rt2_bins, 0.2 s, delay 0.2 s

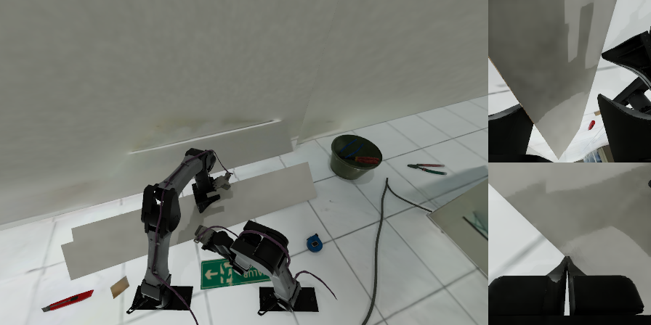R 232 103 19, 54 77 -35, 84 -46 28, 0. L 344 131 111, -23 -9 -97, -90 -35 25, 87. Camera -85 -64 895, 65 0 -76, 1 -100 1

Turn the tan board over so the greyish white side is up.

0 128 128 128 128 128 128 255 133 129 114 127 131 128 0
